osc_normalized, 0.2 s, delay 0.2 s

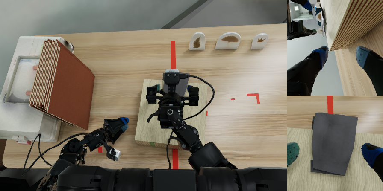R 358 -9 119, 74 -7 -67, -6 -100 4, 94. L 244 160 77, 53 -81 -25, -13 22 -97, 44. Camera 1 5 928, 37 10 -92, 2 -99 -11

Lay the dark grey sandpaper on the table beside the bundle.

[-0.005, -0.003, -0.052, -0.002, 0.004, -0.001, -0.99, 0.000, 0.000, 0.000, 0.000, 0.000, 0.000, 0.08]
